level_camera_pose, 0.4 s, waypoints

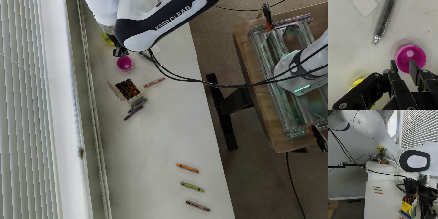R -143 704 353, 1 100 -1, -17 0 -99, 24. Camera 800, 0 98 18, 100 0 0
R464676338501600499483500401024

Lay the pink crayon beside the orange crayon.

R487677317500600500533500405024
